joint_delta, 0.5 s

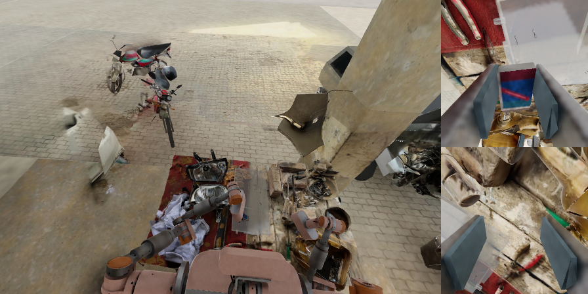R joints 115 -88 -78 -115 7 127 51, 395 -344 139, 26 11 -96, -82 -51 -28, 46. L joints -130 -108 147 -89 -37 108 -154, 408 -35 192, -6 -27 -96, 98 -18 -1, 25. Camera -68 79 1250, 69 4 -72, 9 -100 3

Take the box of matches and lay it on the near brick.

R580421423583494532779501 L500500500500500500500496
